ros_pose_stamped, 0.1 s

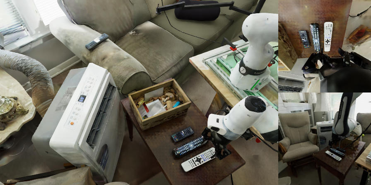R 384 234 142, 24 0 -97, -2 100 -1, 69. Camera 806 404 1023, -25 -55 -80, -91 42 0
pose: {position: {x: 0.3836, y: 0.2339, z: 0.1422}, orientation: {x: -0.010, y: 0.993, z: -0.002, w: 0.121}}
gripper: {position: 0.0689}

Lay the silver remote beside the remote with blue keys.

pose: {position: {x: 0.3855, y: 0.2342, z: 0.1422}, orientation: {x: -0.010, y: 0.992, z: -0.001, w: 0.122}}
gripper: {position: 0.0693}
